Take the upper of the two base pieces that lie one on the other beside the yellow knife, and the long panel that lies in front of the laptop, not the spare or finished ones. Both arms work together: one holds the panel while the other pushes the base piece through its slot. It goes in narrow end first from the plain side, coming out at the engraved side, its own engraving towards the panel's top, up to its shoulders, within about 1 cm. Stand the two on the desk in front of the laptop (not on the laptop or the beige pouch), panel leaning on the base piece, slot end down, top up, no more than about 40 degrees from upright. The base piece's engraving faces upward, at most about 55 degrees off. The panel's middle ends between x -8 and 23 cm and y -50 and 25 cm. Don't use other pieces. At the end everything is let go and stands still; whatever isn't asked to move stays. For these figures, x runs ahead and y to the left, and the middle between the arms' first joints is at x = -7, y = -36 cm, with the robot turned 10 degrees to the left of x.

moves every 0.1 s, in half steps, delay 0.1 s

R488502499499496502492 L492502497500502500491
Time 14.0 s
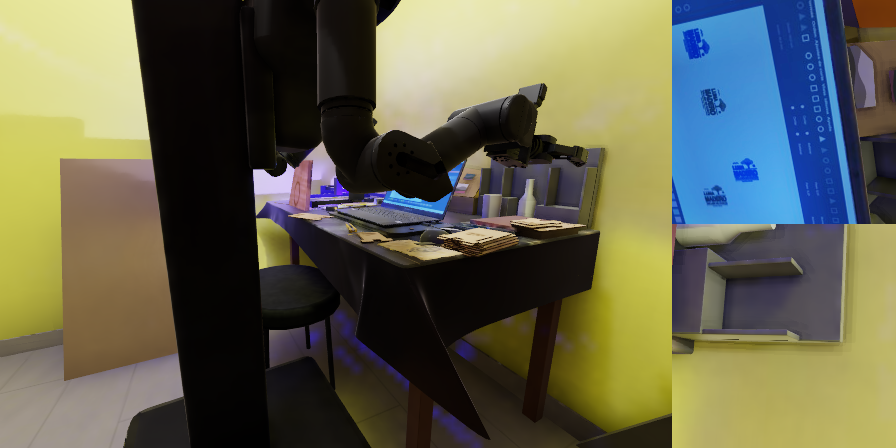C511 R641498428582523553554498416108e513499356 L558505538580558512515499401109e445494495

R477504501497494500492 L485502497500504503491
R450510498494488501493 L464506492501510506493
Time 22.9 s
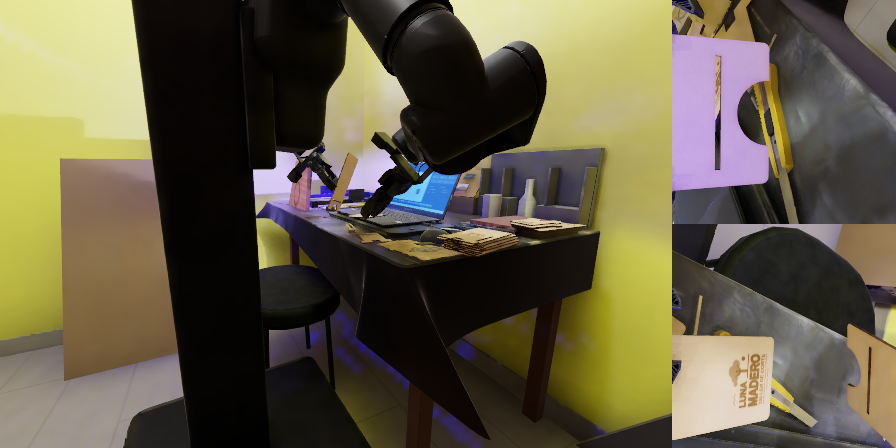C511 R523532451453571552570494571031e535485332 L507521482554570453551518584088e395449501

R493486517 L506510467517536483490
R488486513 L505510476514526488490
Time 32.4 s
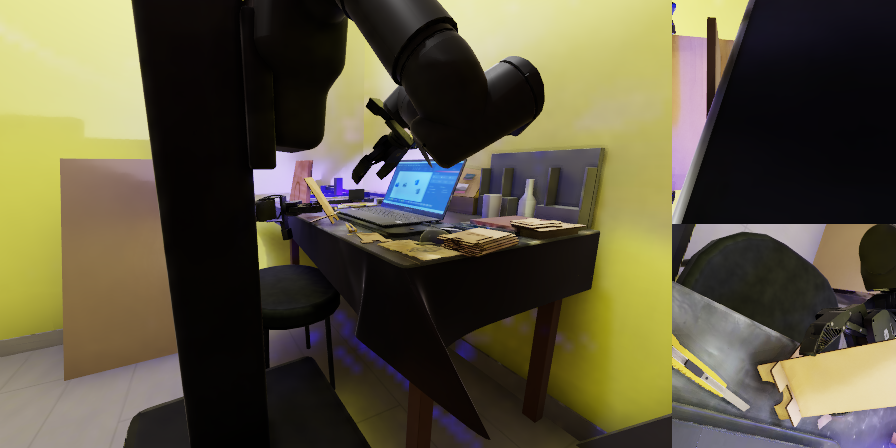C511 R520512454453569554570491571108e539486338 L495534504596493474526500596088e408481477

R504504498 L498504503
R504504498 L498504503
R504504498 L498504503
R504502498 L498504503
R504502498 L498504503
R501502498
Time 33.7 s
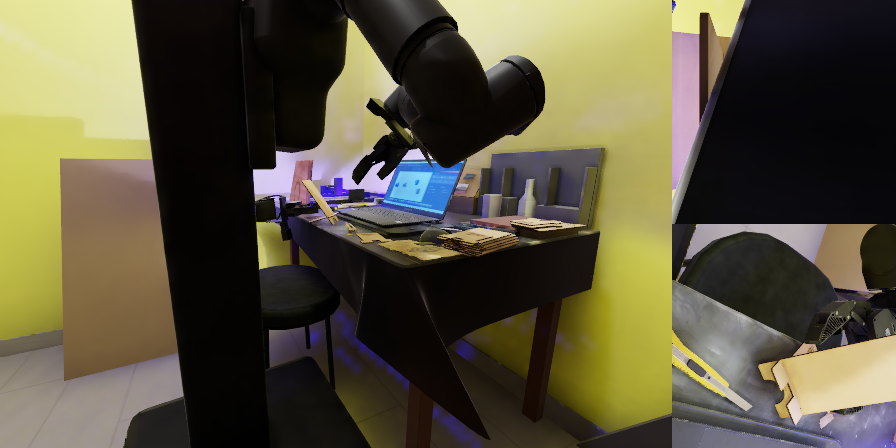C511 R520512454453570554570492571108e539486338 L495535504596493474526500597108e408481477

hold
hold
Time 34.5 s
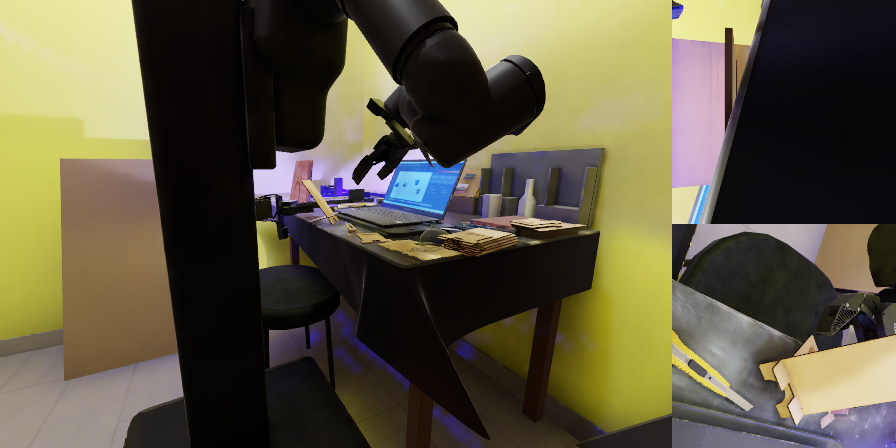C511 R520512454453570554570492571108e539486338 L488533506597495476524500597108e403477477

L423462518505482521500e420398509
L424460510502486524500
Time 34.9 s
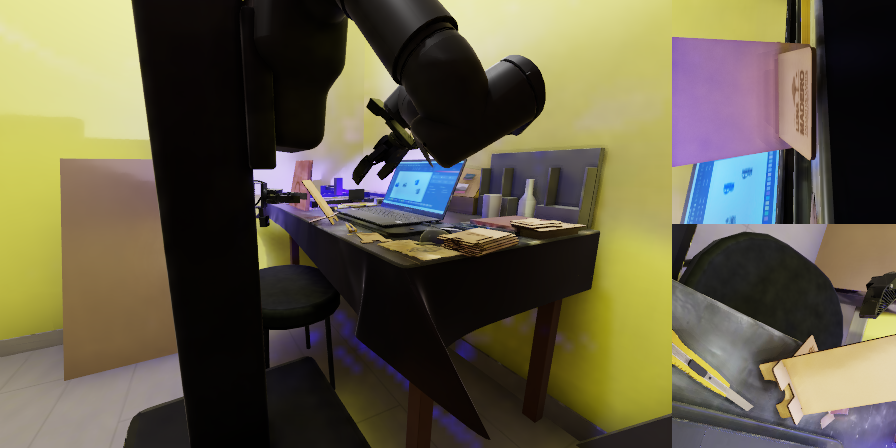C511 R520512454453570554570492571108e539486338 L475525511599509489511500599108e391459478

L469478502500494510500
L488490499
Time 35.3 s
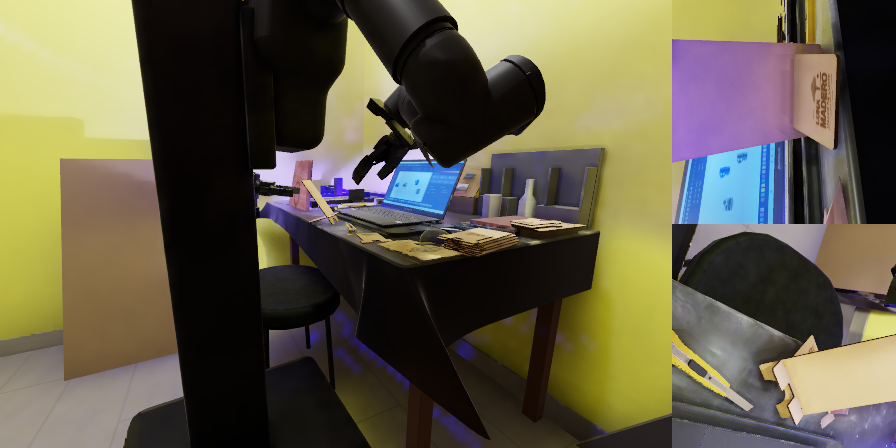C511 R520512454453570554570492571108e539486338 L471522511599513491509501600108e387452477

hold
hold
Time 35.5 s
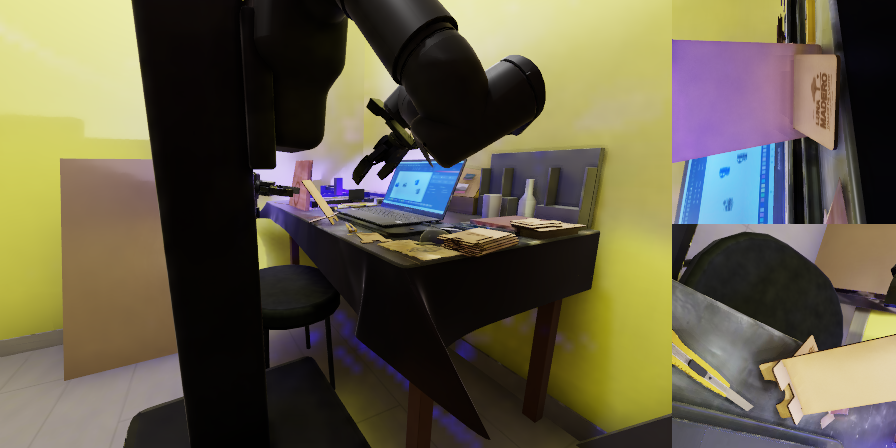C511 R520512454453570554570492571108e539486338 L471522511599513491509501600108e387452477

hold
hold
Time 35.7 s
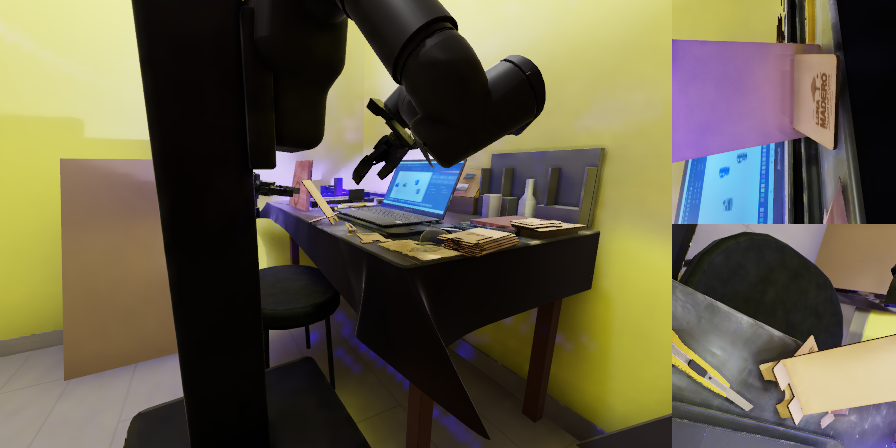C511 R520512454453570554570492571108e539486338 L471522511599513491509501600108e387452477

hold
hold
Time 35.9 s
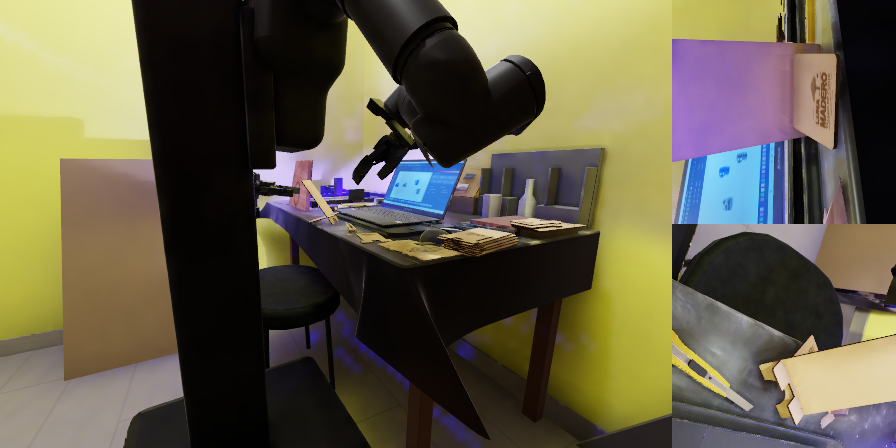C511 R520512454453570554570492571108e539486338 L471522511599513491509501600108e387452477

hold
hold
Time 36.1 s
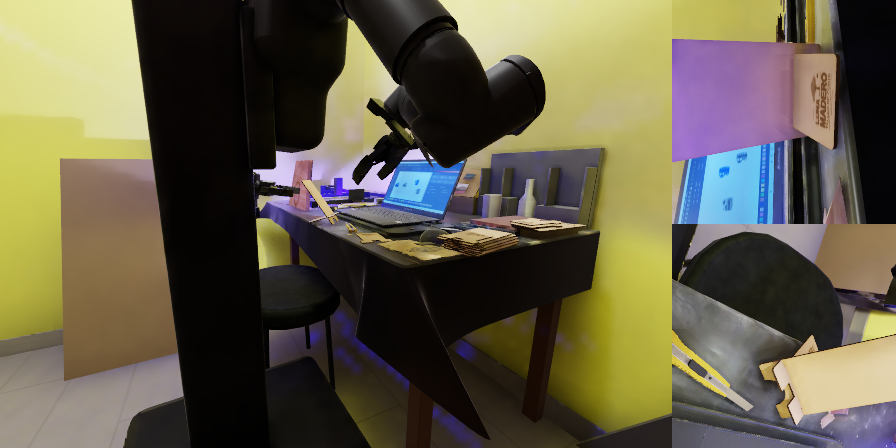C511 R520512454453570554570492571108e539486338 L471522511599513491509501600108e387452477

hold
hold
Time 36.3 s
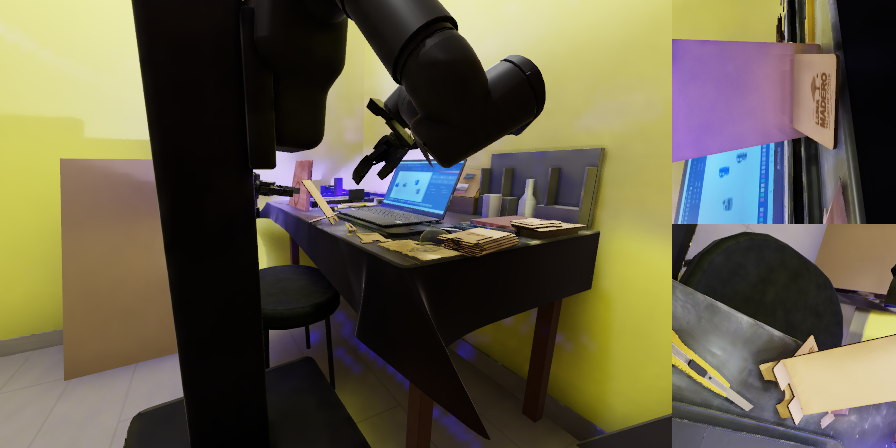C511 R520512454453570554570492571108e539486338 L471522511599513491509501600108e387452477

hold
hold
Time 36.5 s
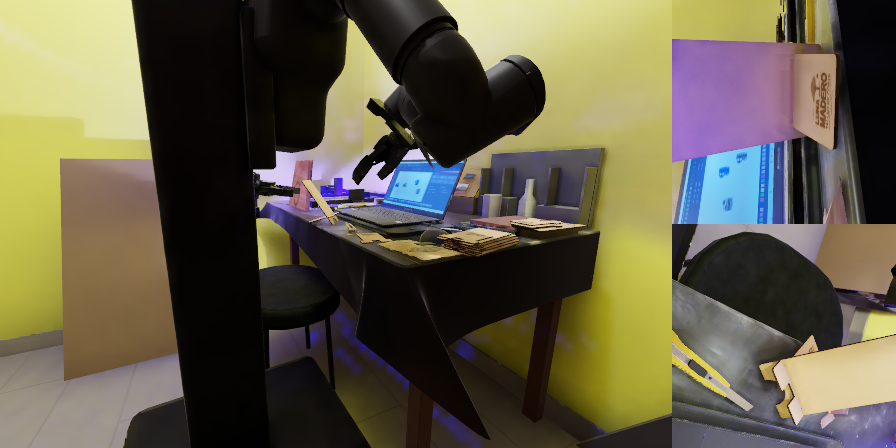C511 R520512454453570554570492571108e539486338 L471522511599513491509501600108e387452477

done
